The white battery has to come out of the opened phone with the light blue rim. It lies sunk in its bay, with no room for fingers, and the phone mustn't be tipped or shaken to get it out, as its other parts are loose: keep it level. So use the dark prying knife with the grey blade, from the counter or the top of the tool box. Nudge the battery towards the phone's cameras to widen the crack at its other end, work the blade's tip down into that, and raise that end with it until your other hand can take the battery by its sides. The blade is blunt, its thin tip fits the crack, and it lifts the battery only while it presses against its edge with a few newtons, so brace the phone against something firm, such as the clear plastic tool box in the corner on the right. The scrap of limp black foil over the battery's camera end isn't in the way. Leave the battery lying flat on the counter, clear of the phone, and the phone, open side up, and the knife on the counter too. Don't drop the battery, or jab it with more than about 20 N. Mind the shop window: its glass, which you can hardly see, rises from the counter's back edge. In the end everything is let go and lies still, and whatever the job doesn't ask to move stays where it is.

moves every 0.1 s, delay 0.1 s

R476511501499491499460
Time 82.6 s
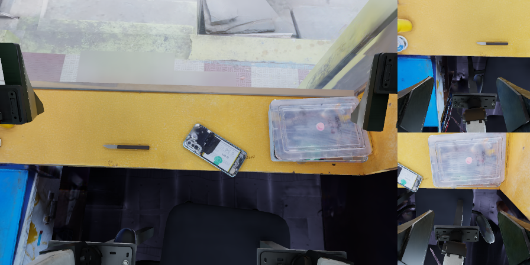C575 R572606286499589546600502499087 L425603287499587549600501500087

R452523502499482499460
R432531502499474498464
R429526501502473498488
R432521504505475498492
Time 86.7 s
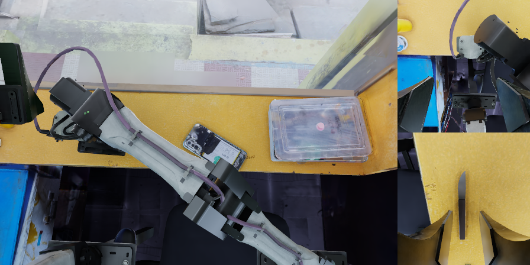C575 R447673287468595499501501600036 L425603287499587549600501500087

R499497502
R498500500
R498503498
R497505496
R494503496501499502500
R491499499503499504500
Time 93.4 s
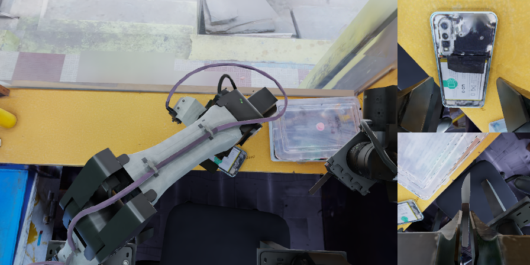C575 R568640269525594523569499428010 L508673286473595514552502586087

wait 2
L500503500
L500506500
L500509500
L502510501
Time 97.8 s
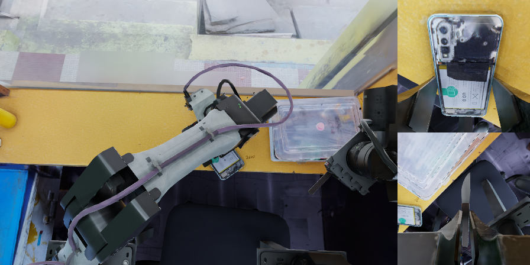C575 R568641269525594523569499428010 L509677287480595523585505552075

L511482500501537496490
L512482499501538496490
L512482498500538496490
L513482497500538496490
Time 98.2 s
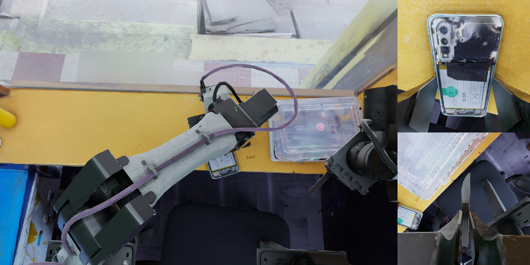C575 R568641269525594523569499428010 L510677289488595528597505522075

L513482497500538496490
L513482496500538496490
L513482496500538496490
L512482497500538496490
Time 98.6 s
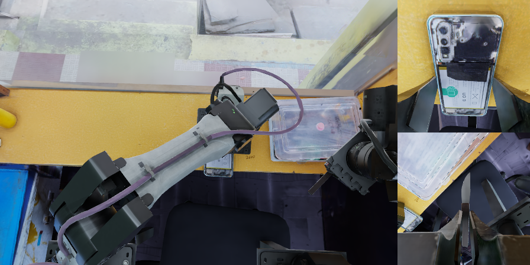C575 R568641269525594523569499428010 L512677289498596529599505489075

L512482497500538496490
L511482498500537496490
L511482499500537496490
L511481500500537496490
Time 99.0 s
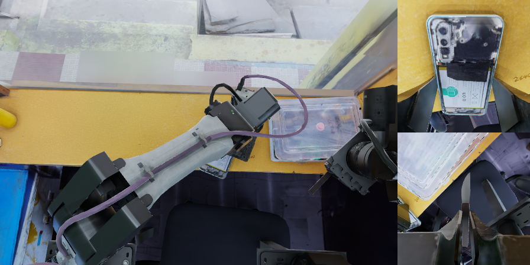C575 R568641269525594523569499428010 L514677288508596525590504457075

L510481502500537496490
L511481505501537495490
L513481507501537495490
L515481509502536494490
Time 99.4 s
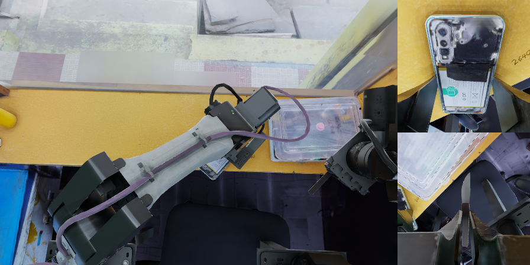C575 R568641269525594523569499428010 L515677287515597518570502429075

L516481511502536494490
L516480512502535494490
L515480512501535494490
L514481512501535494490
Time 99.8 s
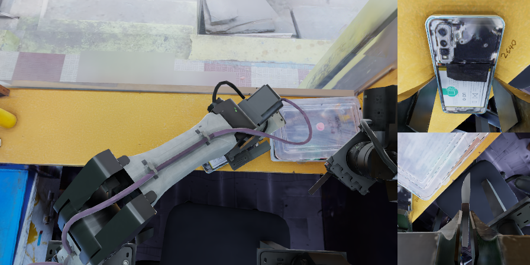C575 R568641269525594523569499428010 L519677288522597511543501409075

L514481510500534495490
L514482509500532495490
L515483507500527495490
L514485505500523495490
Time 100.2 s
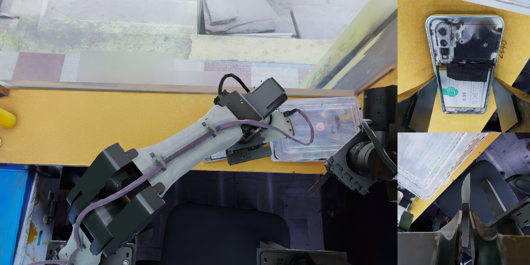C575 R568641269525594523569499428010 L522677290525597504514500401075

L511485503499515496490
L509485502499510496490
L506485500499506496490
L505485500499504496490
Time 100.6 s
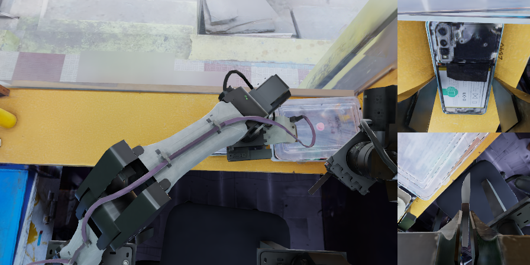C575 R568641269525594523569499428010 L524677291526597501503501400075

L505485500499502496490
L505485500498502496490
L505485501499501496490
L505487502500500497490
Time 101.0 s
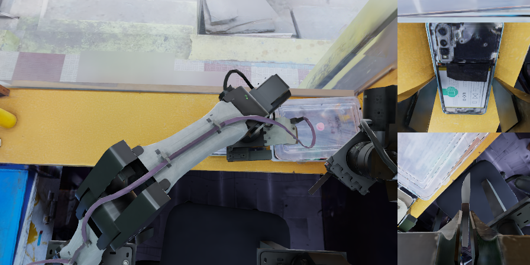C575 R568641269525594523569499428010 L524676290527596499500499400075

L502491503
L500493503
L500494503
L500495503
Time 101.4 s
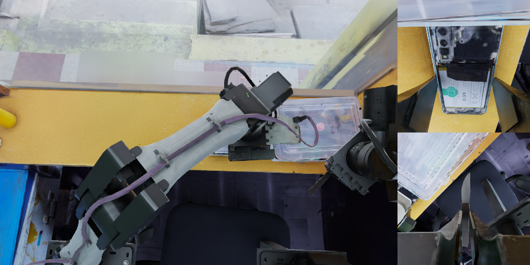C575 R568641269525594523569499428010 L525675290528596498500498400075

L500495503
L501496502
L501496502
L501496502
L501496501
L500497501
L500497501
L500497501
L500497501
L500497501
L500497501
L500497501
L500498501
hold
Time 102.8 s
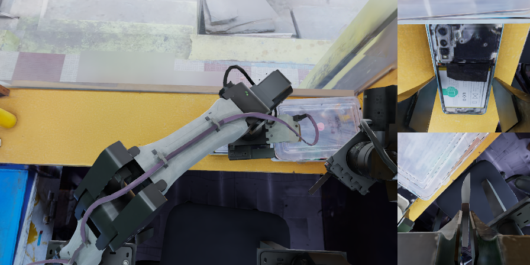C575 R568641269525594523569499428010 L525673291529596499500499400075

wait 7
L503502499
L506502499499501500490
L508502500
L512502500
L509505498
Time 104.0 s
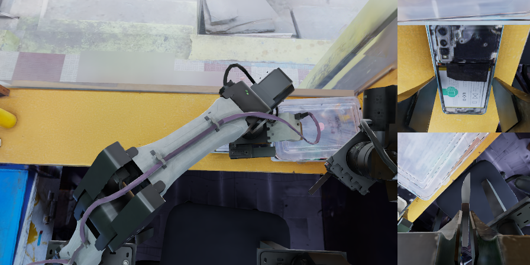C575 R568641269525594523569499428010 L526671292531595501501501400075

L505510495498502502490
L503516495497501502490
L504519496498501502490
L504522496498501502490
L503522495497501502490
L503525496497501502490
L503528496497501502490
L503528495497501502490
L503528495497501502490
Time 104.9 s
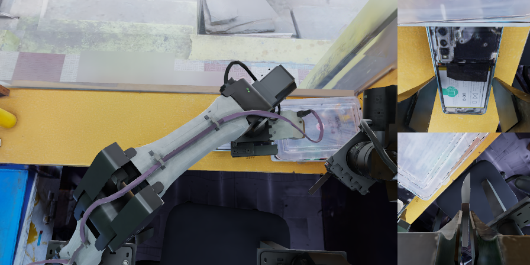C575 R568641269525594523569499428010 L526671293531595501501501400075

L503527495497501502490
L503526495497501502514
L503525495497502502512
L502523495497501502510
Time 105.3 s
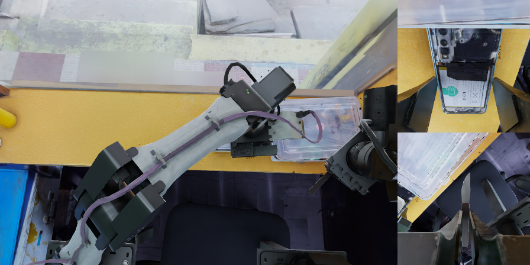C575 R568641269525594523569499428010 L527673293531595502501501400085

L501518494497501502500
L500511494498501502500
L501504496
L501501497
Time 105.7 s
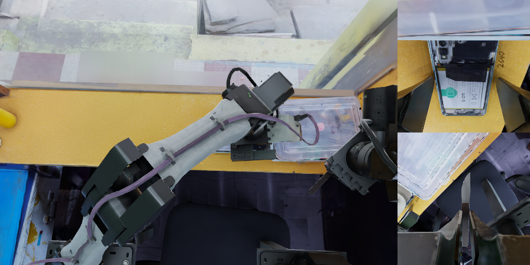C575 R568641269525594523569499428010 L527677292529596500500500400086

L500501498
L499501498
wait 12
L499491500
L499481502
L501471503
L501461504
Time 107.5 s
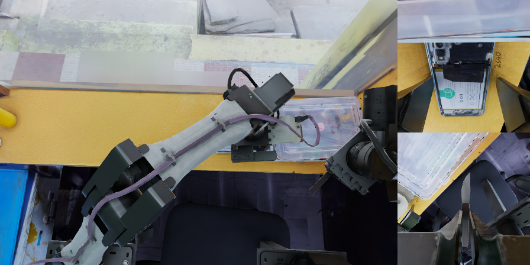C575 R568641269525594523569499428010 L527676291529596498500498400086

L501460505
L498464504
L478463499503496494500
L460458496504493487500
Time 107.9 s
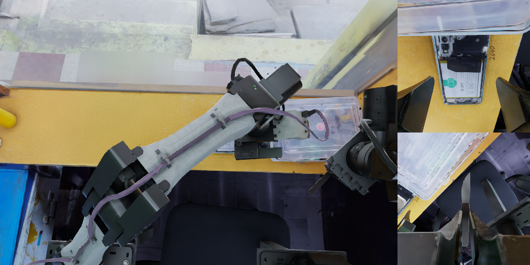C575 R568641269525594523569499428010 L527670290529596497500497400086

R478504508497504505491 L447452493508488477500
R456508517494507509491 L452438506515484466500
R437510525492510513491 L460438515520481458500
R429506527492513515491 L466443515521481456500
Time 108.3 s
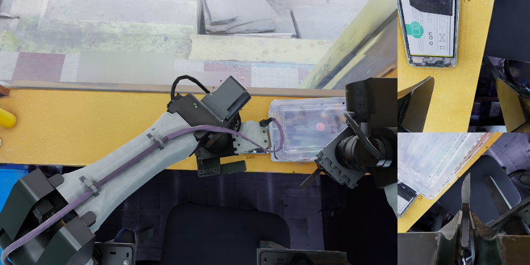C575 R558645274521597516568498427009 L503663280544590501514494401086

R429504524492517516491 L466450513520481457463
R428504521491518516491 L465450512520481457463
R427505519490518516491 L463447511521482457477
R426506519489517517491 L461444510521482458500
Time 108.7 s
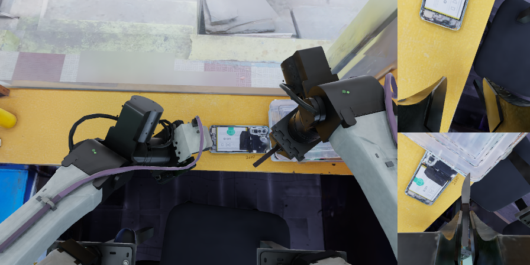C575 R536648283509599507559501419010 L486659276569568523537493407049

R427507516489516515491 L489455517519490469500
R426508513489514514491 L517467523517497480500
R425512508491511511491 L537479527514502489500
R425515505493509508491 L538487530513500493500
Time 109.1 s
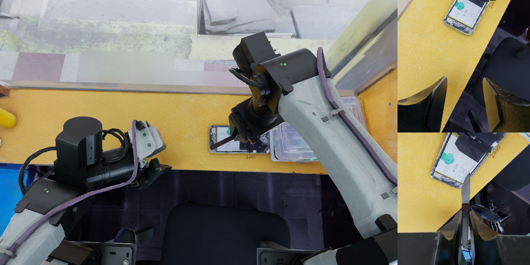C575 R515653289497600498550500413010 L485655277580550533543490410049

R447509502495507506491 L534488533513497495500
R468502502498506504491 L532486538515495495500
R486496502499506503491 L521481536515494495500
R493494503500504502491 L512473534516493495500
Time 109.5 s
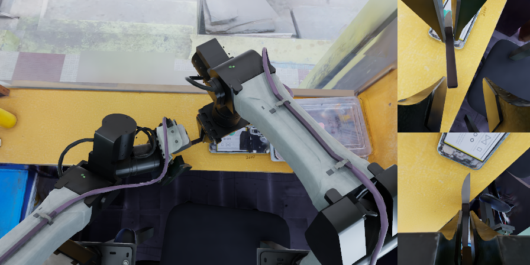C575 R503657288494600495547498412010 L494662279581551529540487409049

R493494502500503503491 L506466531516493495500
R493494502500502503491 L505467528515494495500
R494495501 L505469525514495496500
R496497500 L505469525514496496500
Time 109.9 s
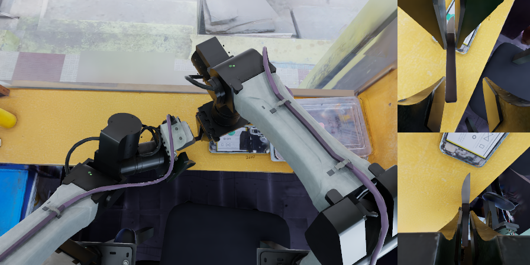C575 R501656289492600495545499411010 L494661281581549533543489410049

R498499499 L504471522513497496500
R499500498 L504475516511498496500
L501484509507499498500
L500492504503499499500
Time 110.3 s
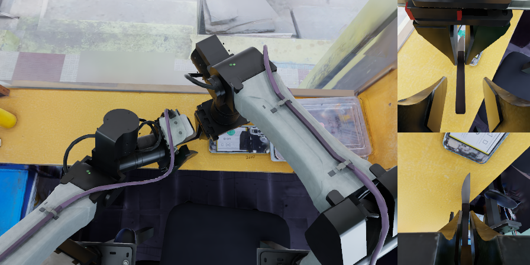C575 R501656289491599495544500410010 L495654286581543540545497411049

R501501498 L499498502
R501501499
R501501499
R501501499 L500501499
R501501498 L500501499
R501501499
R501501499
R501501499
R501501498
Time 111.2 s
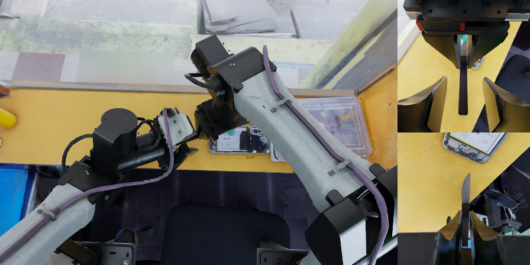C575 R501656289491599495544500410010 L495654287581542540545498411049

hold
L500501499
L501501500
L502501501
L503501502
L503502502
L502504501499500501460
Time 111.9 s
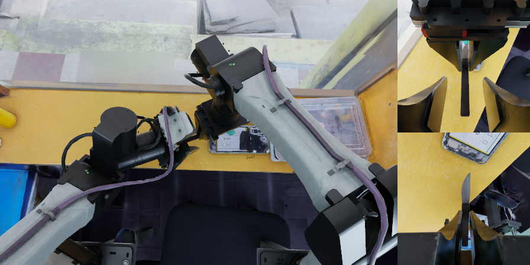C575 R501656289491599495544499410010 L496652288581541541545499411049

L501506500498500501460
L501507499498500501465
L500507500498500502489
L500507500498500502491
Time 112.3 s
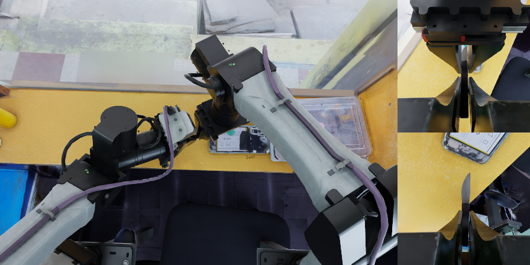C575 R501656290491599495544500410010 L496652288582541540545499411010

L500507501498499502491
L499507500498499501491
L498507499
L498506499
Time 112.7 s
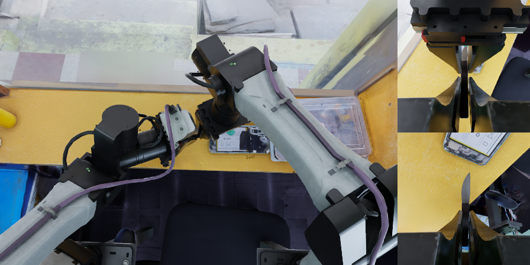C575 R501656290491600495544500410010 L497652288582541540544499410010

L498506499
L498506498
R500499499499500500531 L498505499
R499499499499500500531 L498505499
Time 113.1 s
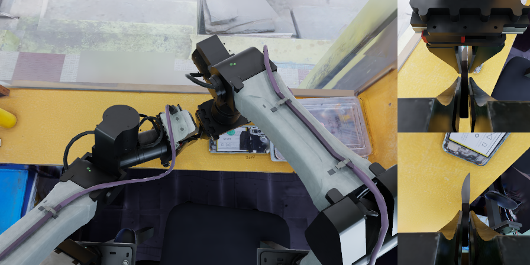C575 R502656290492600495544499410014 L497652288582542540544499410009

R499499499500500500525 L498504498
R499499502 L500499497
R499499503 L500498496
R499499503 L500497497
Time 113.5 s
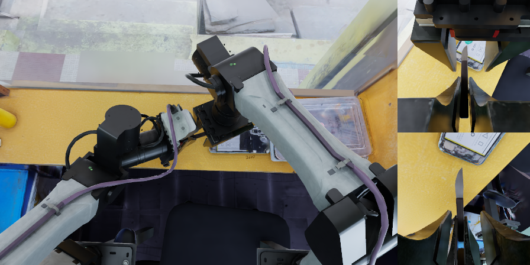C575 R502656289492599494544498410039 L496654288580543541546498411010

R499499503 L501497498
R499499503 L501495498
R499499503 L501495499
R506485501503492499540 L501495499
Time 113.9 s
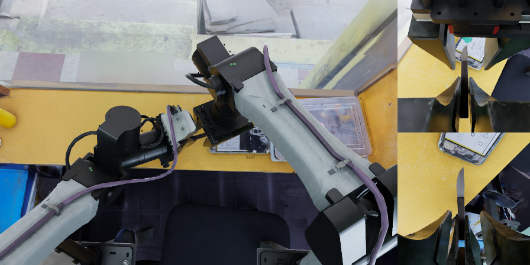C575 R502656289492599494544498410039 L496654288580543541546498411010

R514471500506485498540 L501496499
R526467496510473495532 L502498499
R537469491513464493508
R547475486516455491505
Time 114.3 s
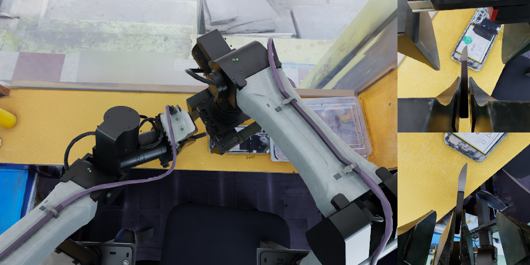C575 R504650288493600498562503421086 L496654288581543541546498411010

R553482485518450489500
R557489486519447488500 L501500502499506507491
R554492493521445488500 L501500505497512513491
R550493501523444491500 L502498509497517519491
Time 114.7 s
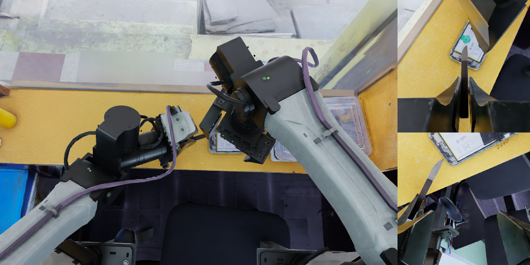C575 R518646280498600509592505461086 L497653288581546537542498409010

R546493506524444492500 L502502508496520522491
R541495513524443496500 L497512502493520525491
R535497519523443499500 L494517497491521527491
R527499526521442504500 L494518495491521527491
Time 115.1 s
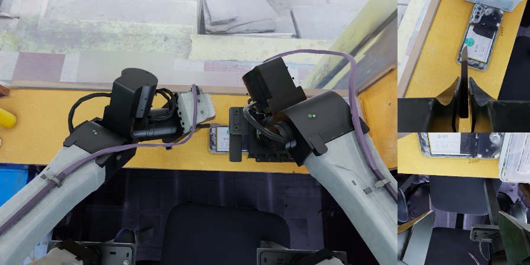C575 R532645277493597522599504514086 L499649294576560523526504404010

R519501529519440508500 L492517495491521526491
R513502530518438512500 L492519492492518523491
R510502529518437513500 L491521491493516521491
R508503528518437514500 L491525490494511517491
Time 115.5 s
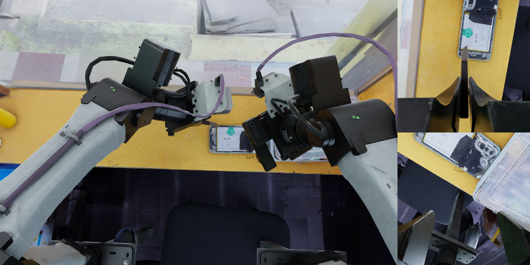C575 R541646283472593522577508563086 L500650296567574508509502400010

R507506526516437514500 L494525491495508513491
R508505526516437515500 L496526493496505510491
R509501523516437515500 L499525496497503507491
R503498514513454512500 L498520497498503506491
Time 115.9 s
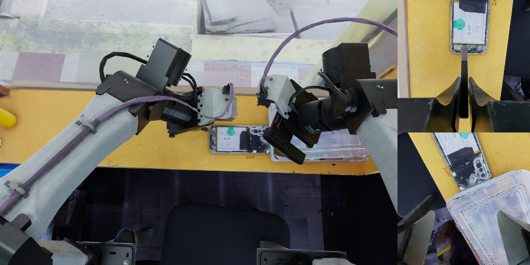C575 R545650291452587508529507596086 L500655294562578502504499400010

R497496504509470509500 L497517498498502505491
R494494497505484507500 L497516499499502505491
R495494498502492505500 L497516499499502505491
R497495500501497505500 L497516499499502505491
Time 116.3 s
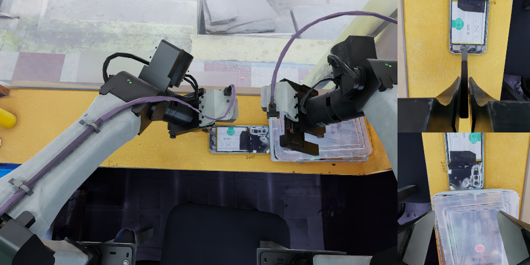C575 R545651292446584501504501600086 L500655294562578502504499400010

R498496501501499504500 L497516498498502505491
R499497501500500503500 L497514498498502504491
L497509498499501503491
L498503498
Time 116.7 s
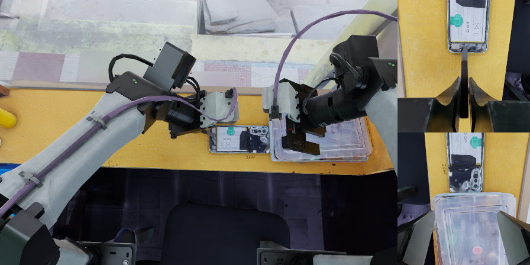C575 R545649292443582501502500600086 L499659294559581500502498400010

L499501498
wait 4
L500502499
L501504500499501500491
L502506501
L503508501
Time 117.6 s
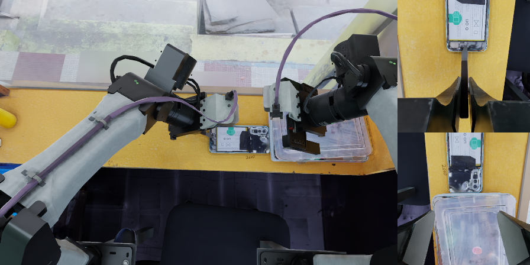C575 R545649292443582501502501600086 L499660294558581500502498400010

L505507501
L507507501
L508507502
L508507502
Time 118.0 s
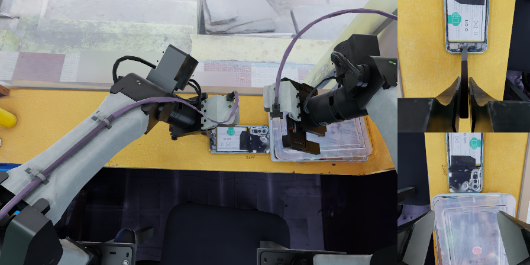C575 R545649292443582501502501600086 L500660293559581499501499400010

L507508502
L506508502
L506508502
L506506503
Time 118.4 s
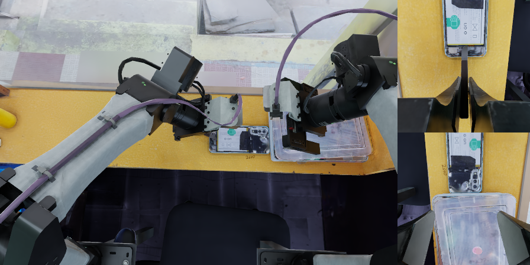C575 R545649292443582501502501600086 L501662293559581498499498400010

L507508503
L507509503
L508508503500499505491
L510507503500499511491
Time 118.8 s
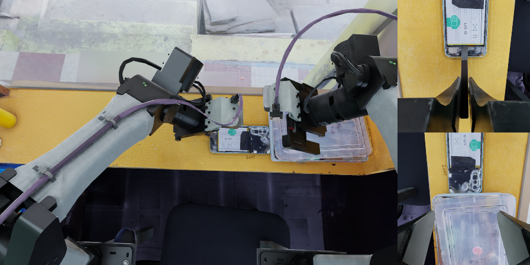C575 R545649292443582501502501600086 L502662293558581499500499400010

L511506503500499516491
L511506503500499518491
L510507502500498518491
L509508502500498518491
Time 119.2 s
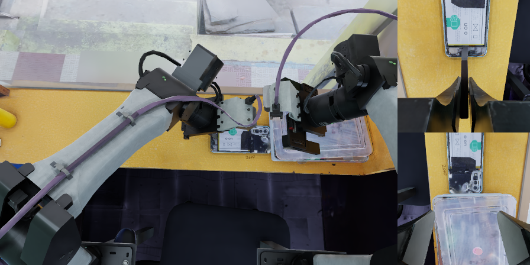C575 R545649292443582501502501600086 L505661294544590499499499400010

L509508501500498518491
L509509501499498518491
L506510502499497513491
L502511502499497508491
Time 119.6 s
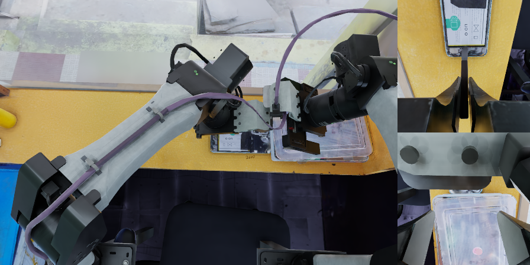C575 R545649292443582501502501600086 L508660294529596499498500400010

L497512502498497498491
L494513502498497492491
L491514501498498487491
L491514501497499484491
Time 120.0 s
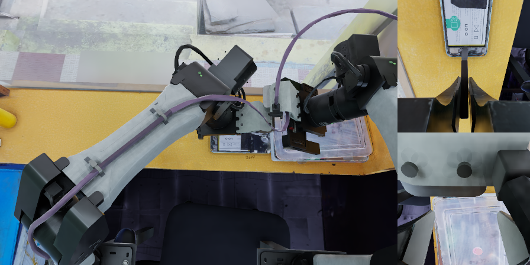C575 R545649292443582501502501600086 L507660293534594501499501400010

L492515502497500483491
L493515502497500483491
L493515501497501483491
L493515500498501483491
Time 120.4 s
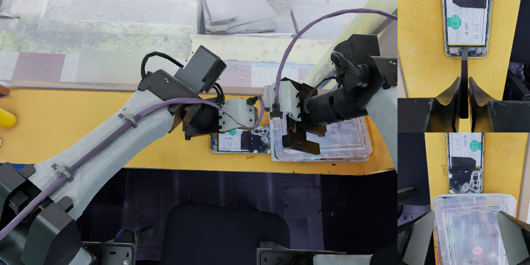C575 R545649292443582501502501600086 L504661294551586500501500400010

L496514500498501488491
L497514500498501489491
L496514500498501488491
L496512500499501490490
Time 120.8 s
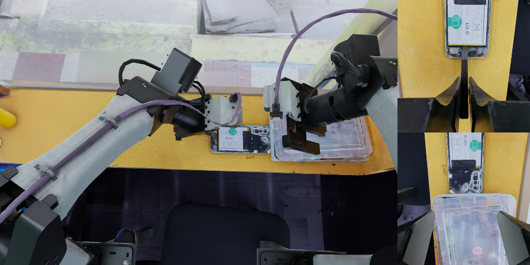C575 R545649292443582501502501600086 L502664294561579499501498400010

L497507500499501487490
L499501501500501485490
L499499501501500486490
L500495502501500490490
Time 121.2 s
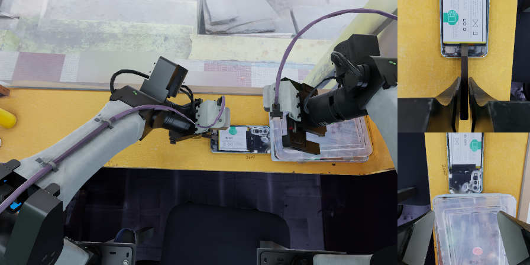C575 R545649292443582501502501600086 L500669293570572497501496400010

L502492502502501494491
L502490502502501496491
L502490502502500496491
L502490502502500496491
